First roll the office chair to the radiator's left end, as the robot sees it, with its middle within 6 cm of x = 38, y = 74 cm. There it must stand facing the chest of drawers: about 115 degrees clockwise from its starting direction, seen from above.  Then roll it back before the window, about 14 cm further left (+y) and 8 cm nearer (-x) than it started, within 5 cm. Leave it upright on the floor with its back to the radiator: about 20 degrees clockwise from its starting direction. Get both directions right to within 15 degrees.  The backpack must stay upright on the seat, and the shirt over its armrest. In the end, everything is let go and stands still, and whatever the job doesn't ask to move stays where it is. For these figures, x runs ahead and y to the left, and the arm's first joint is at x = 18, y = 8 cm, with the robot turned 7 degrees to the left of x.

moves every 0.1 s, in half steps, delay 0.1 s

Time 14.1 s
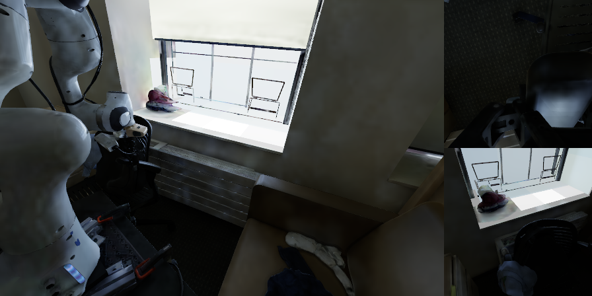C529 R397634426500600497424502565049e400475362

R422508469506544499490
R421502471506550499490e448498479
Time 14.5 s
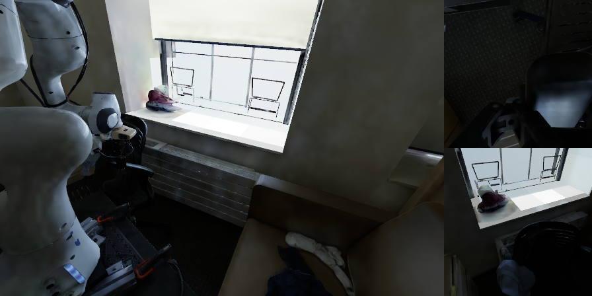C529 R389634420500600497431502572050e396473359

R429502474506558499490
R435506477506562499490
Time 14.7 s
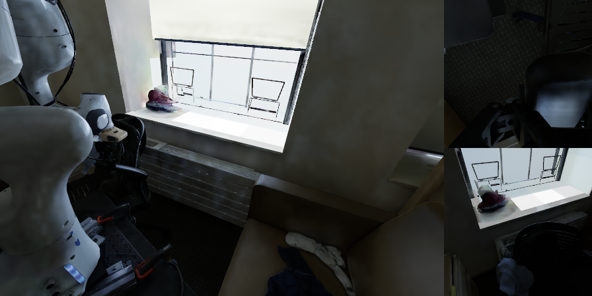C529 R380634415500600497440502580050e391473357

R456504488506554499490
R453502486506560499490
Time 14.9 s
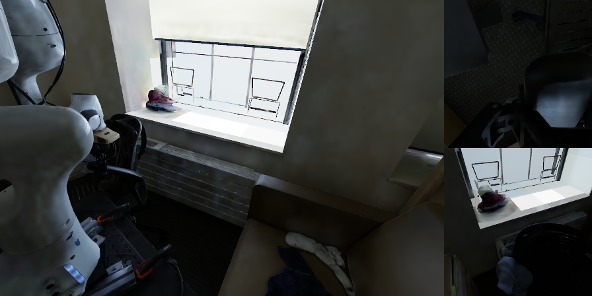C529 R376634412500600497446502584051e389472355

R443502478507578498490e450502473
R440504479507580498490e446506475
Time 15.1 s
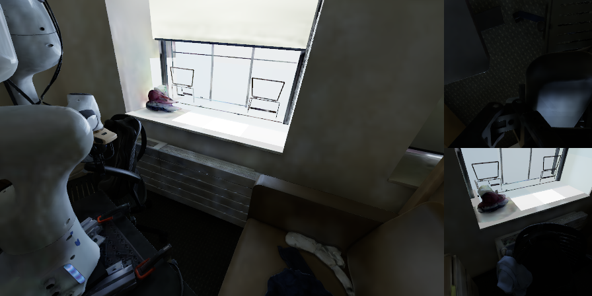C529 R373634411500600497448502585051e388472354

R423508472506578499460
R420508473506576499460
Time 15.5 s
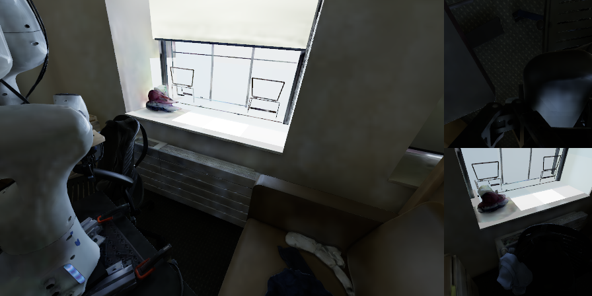C529 R366633405500600497461503592052e384471351

R395514471506594499460
R421514484504572498460
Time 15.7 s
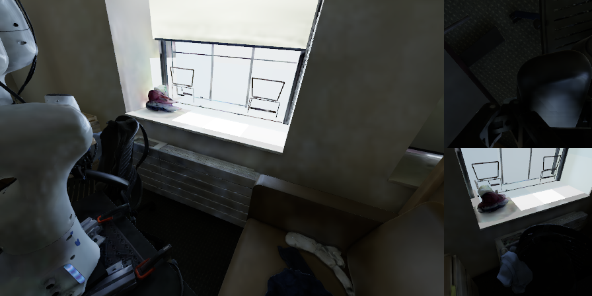C529 R360633402500600498478502597055e381471348

R432516493504568498460e440522479
R427512496504584495460e435522472
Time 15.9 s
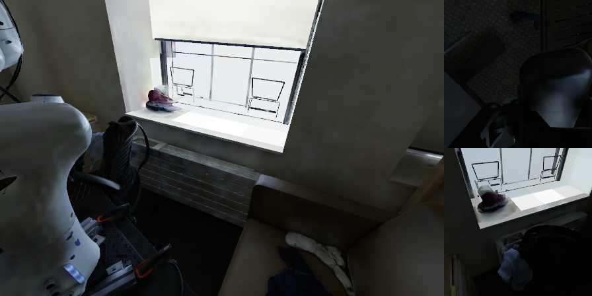C529 R354633399499600498481502598053e379471346

R435512502502574497460
R424510504502570497460e440524476
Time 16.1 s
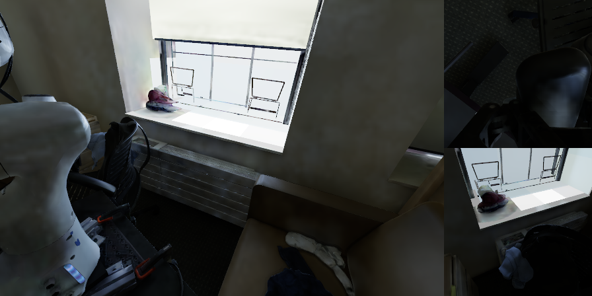C529 R350633396499600499493501600054e376472344

R407510506502584497460e429528470
R414510509501574498460
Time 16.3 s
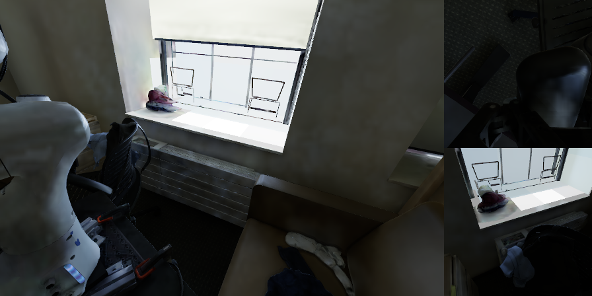C529 R347633395500600499501501600055e374472342

R409514515503568500460
R413514520500564500460
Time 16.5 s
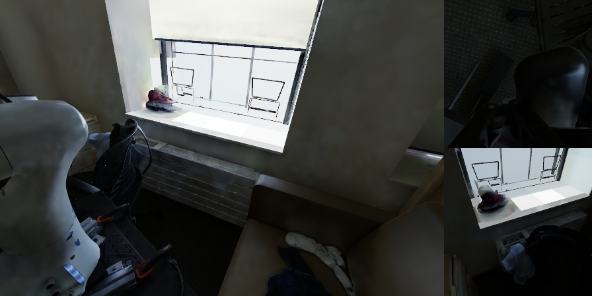C529 R340633393500600500515500599056e371473340

R414518529500562497460
R402522535498574499490e426548488
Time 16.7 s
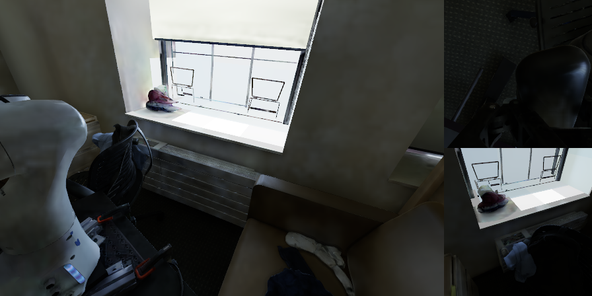C529 R336633392500600500518500598055e369473339

R399524538498574499490e421552487
R394522541501570498460
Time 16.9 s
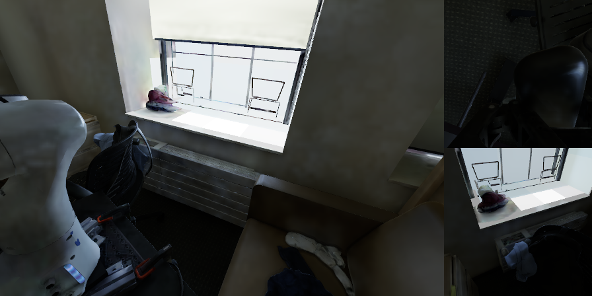C529 R333633391500600499527501596056e368474338

R415522543501558498460
R431522542500562497460e436548491
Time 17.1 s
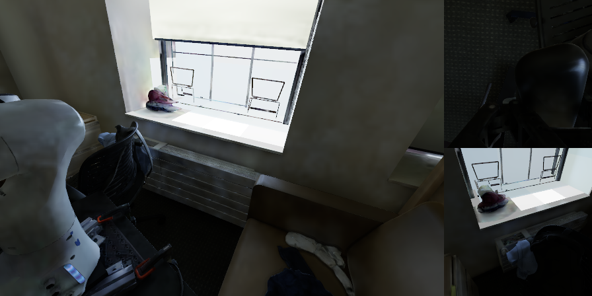C529 R327633392499600500532500595056e365475337

R425522548500564497460e429554487
R427522547501558498460
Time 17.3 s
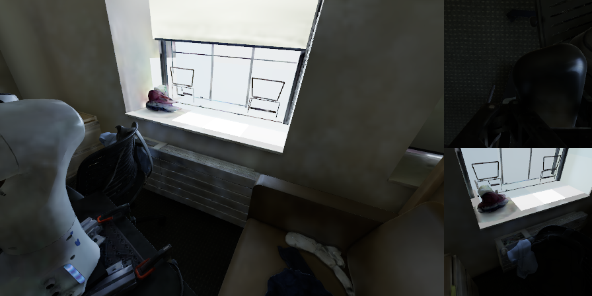C529 R326633392500600499536501593056e364475336

R445526544501548498490
R463528537501538498490
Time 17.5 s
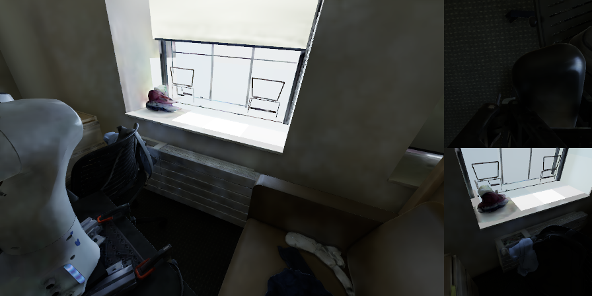C529 R319633394499600500548500588056e360478335

R478522531500530497490
R481526528500528497490
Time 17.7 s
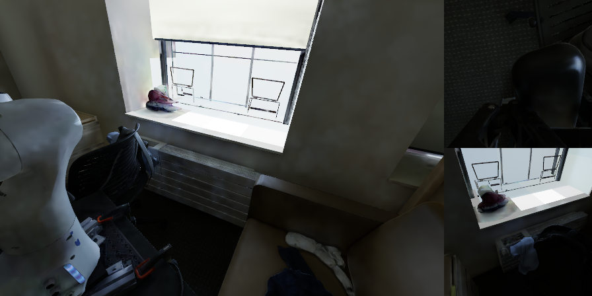C529 R317633395499600500552500586056e359479334

R479524527500530497490e451540485
R477524526500530497490e450540479
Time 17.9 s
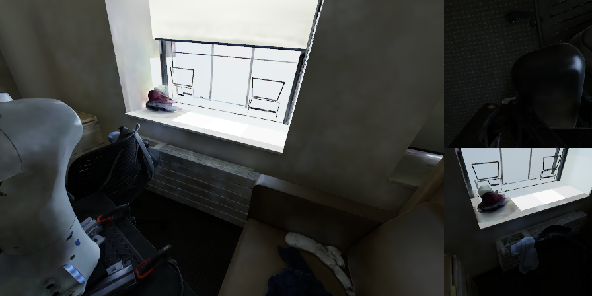C529 R316633396499600500553500585056e358480334

R479522524500528497490
R483518522500526497490
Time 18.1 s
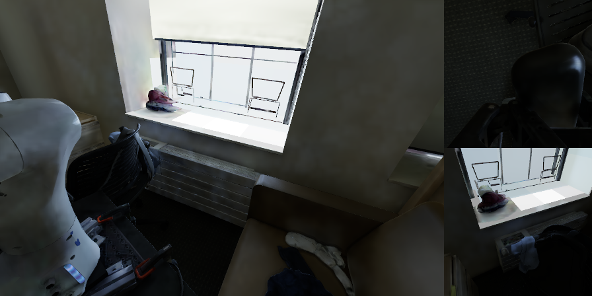C529 R315633396499600500555500583056e357480333

R487518520498524499490
R490512520498522499490
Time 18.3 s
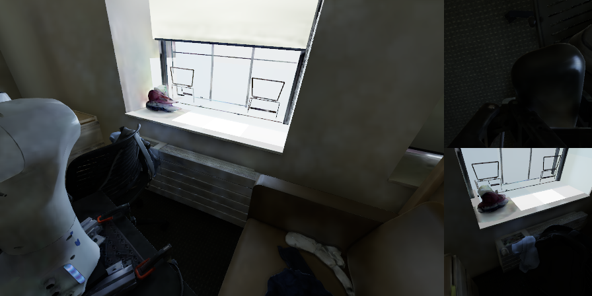C529 R315633396500600500556500583056e356481332

R490516520498522499490e469528491
R490516520498522499490e469528491
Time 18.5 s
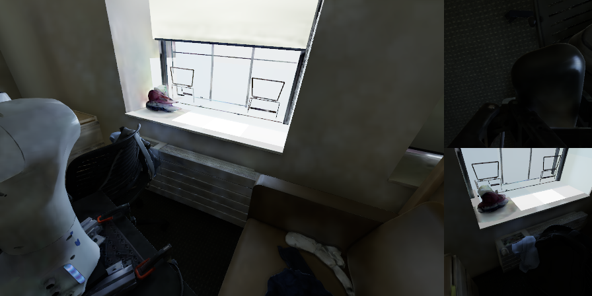C529 R315633396500600500556500583056e356481332

R500500500500500500490
hold
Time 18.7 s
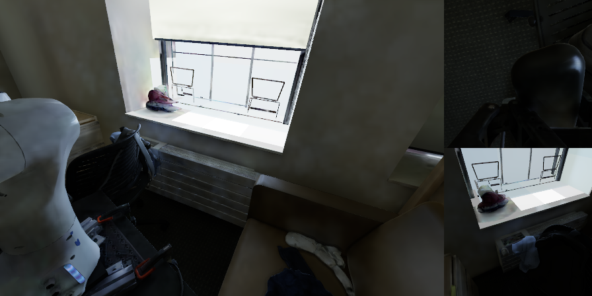C529 R315633396500600500557500582056e355481331

hold
hold
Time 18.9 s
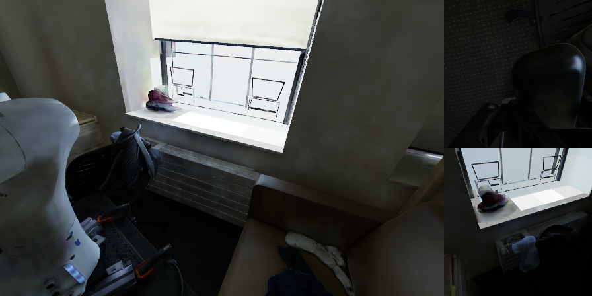C529 R315633396500600500556500583056e355481331

hold
Re503500505
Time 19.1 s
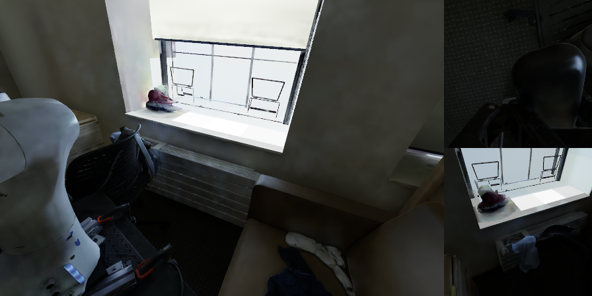C529 R315633396500600500556500583056e355481331

R496500502e502500507
R496500502
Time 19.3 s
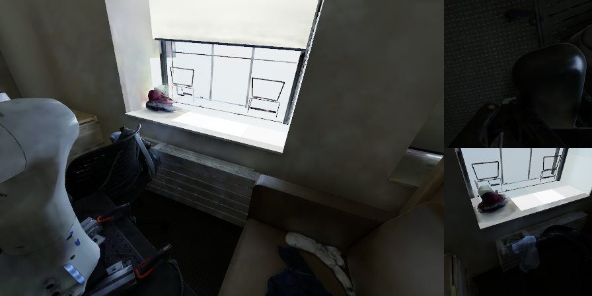C529 R315633396500600500555500583056e355481331

R496500502
R496500502
R496500502
R496500502
R496500502
R496500502
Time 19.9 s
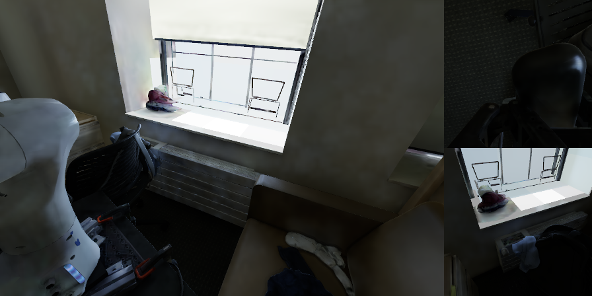C529 R315633396500600500555500583056e355481331

R496500502
R496500502
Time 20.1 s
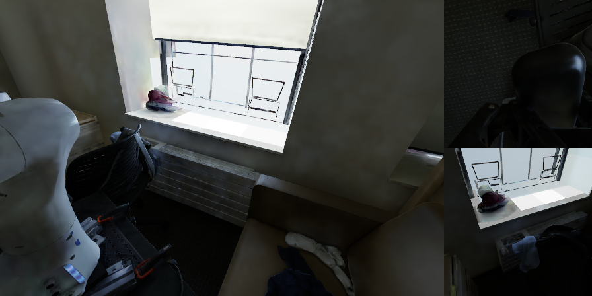C529 R315633396500600500555500583056e356481331

R498500503
R496500502
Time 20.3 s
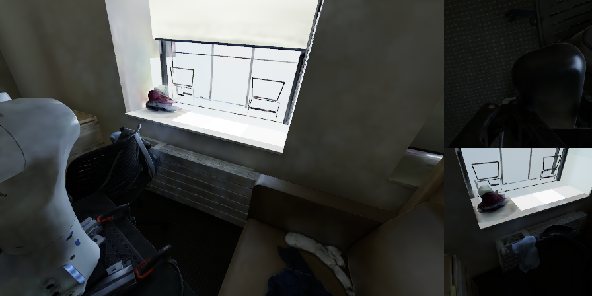C529 R315633396500600500555500583056e356481331

R498500503
R498500503
R498500503
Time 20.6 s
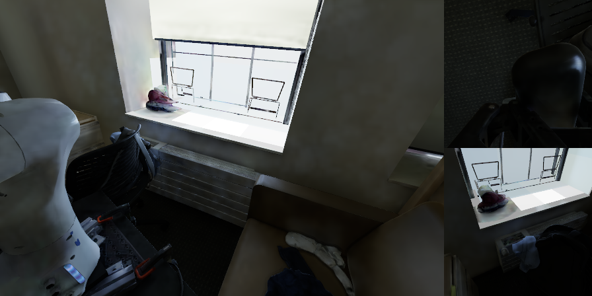C529 R315633396500600500556500583056e356481332

R498500503
hold
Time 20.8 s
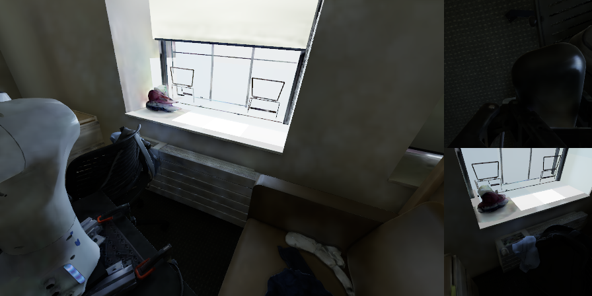C529 R315633396500600500556500583056e356481332

hold
hold
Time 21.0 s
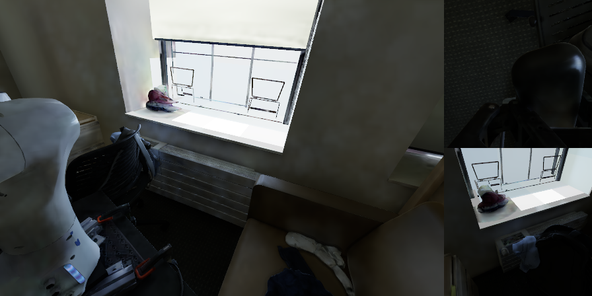C529 R315633396500600500556500583056e356481332

hold
R498500503501486498490
R496504502501470498490
R495506503501454498490
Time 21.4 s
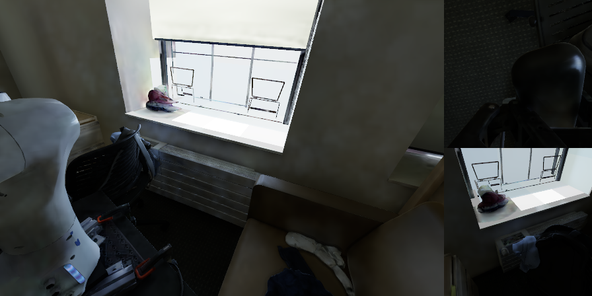C529 R315633396500600500556500583056e356481332

R493508502501440498490
R490506503500432500490
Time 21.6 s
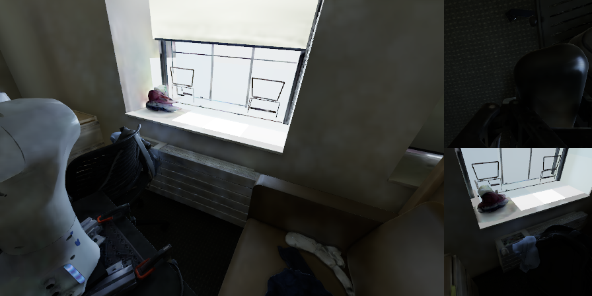C529 R315633396500600500553500585055e356481332

R492506501500428500490
R492504501500426500460
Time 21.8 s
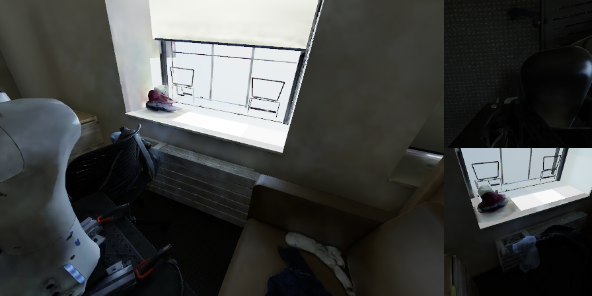C529 R314633396501600500544500590053e356481333

R492506501503424500460
R492506501503420500460
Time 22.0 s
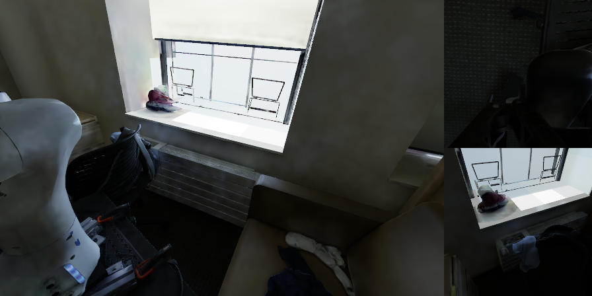C529 R314633396500600499531501595050e357481334

R490506500503416500460
R490506500503410500490
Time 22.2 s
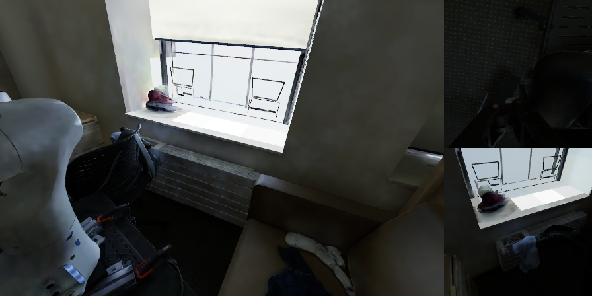C529 R314633396500600499524501597050e358480335

R487508500504406501460
R493508499506414499460
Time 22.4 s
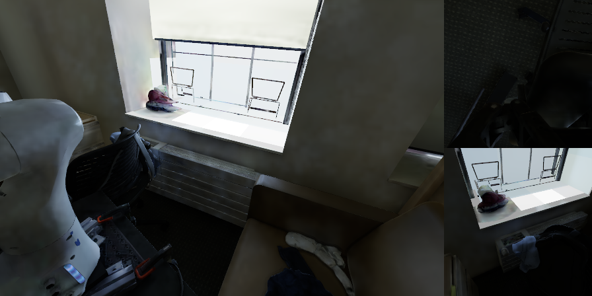C529 R314633396500600498511502599053e359480337

R500508497506422499460
R513508493507426498460
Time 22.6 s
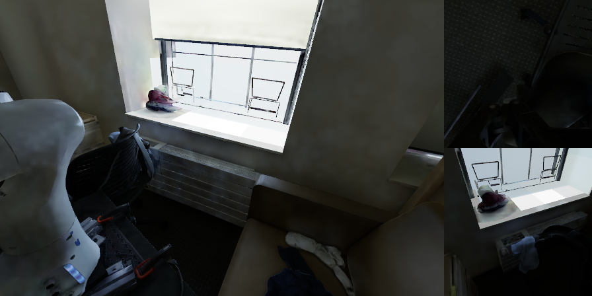C529 R313633396499600498503502600055e359480338

R524508489507426498460
R541512487507422498490
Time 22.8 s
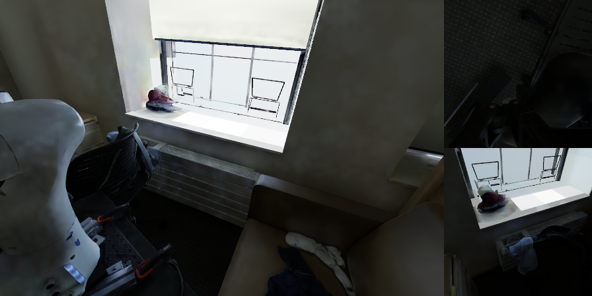C529 R313633396499600497498503600055e360480338

R555512485507420498490
R574512487507410498490e530482513
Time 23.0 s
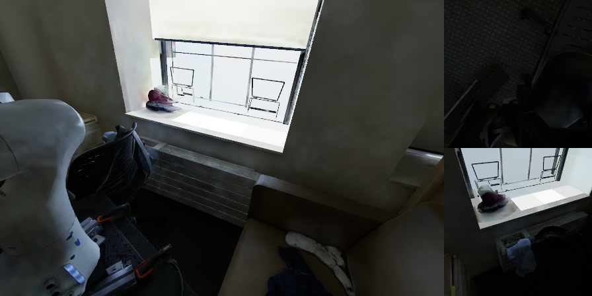C529 R315633396499600497494503600055e360479338

R597516487508396499490
R617514493507394498460
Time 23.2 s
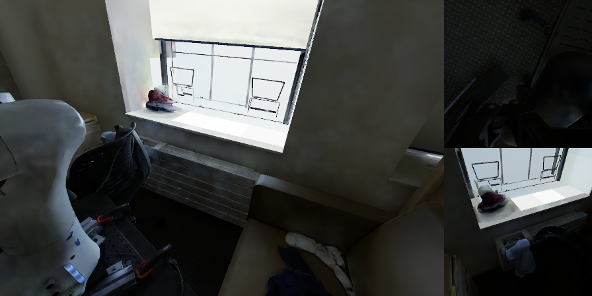C529 R317633395499600498487502599056e362478339

R622514497505400497460e547478524
R633514505507384498460e553478529
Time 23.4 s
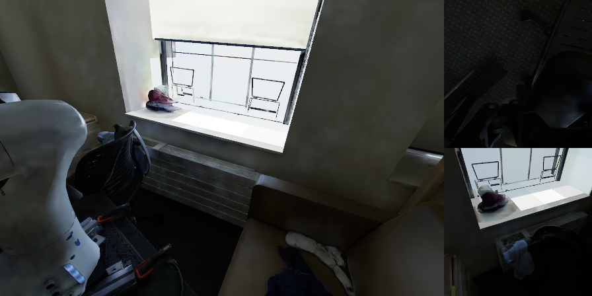C529 R321633395499600497483502598055e365477340

R653514513507380498460e560478534
R662514523510364497460e566478539
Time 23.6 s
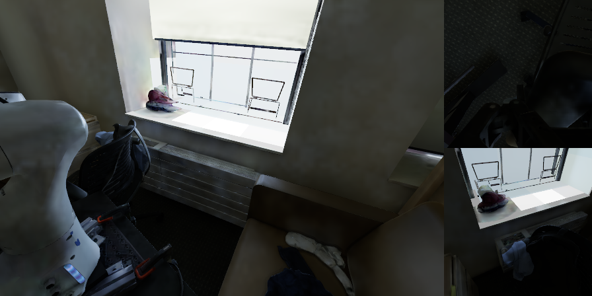C529 R324633395499600497484503599054e367476342

R664518522510358497460e563480539
R656518521510366497460e558482536
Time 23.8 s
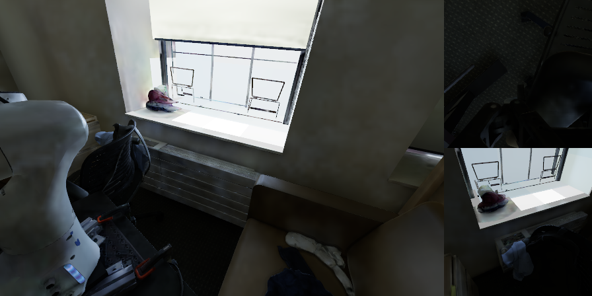C529 R326633396498600496477503597055e368476342

R657518527510378497460e557486537
R620518518510380497460e541492529
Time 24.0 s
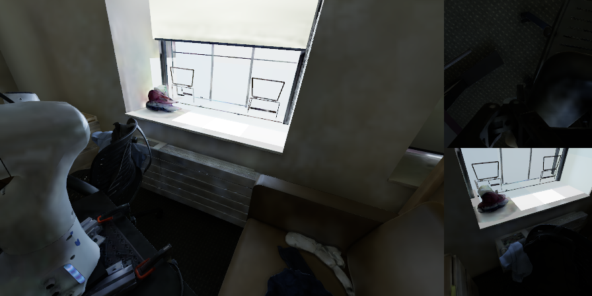C529 R334632398498600496472503596054e372474344

R640518526510364497460e551492535
R663518539510364497460e562492544
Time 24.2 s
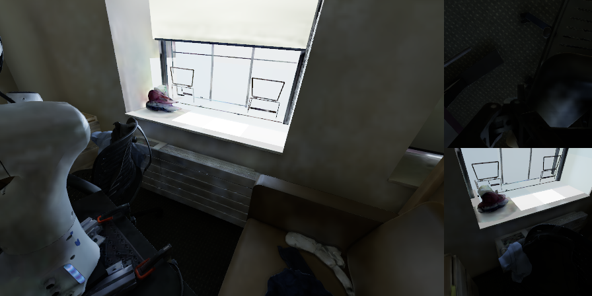C529 R336632399498600496466503594055e373474345

R642522533508386496460e549496538
R604522523508408496460
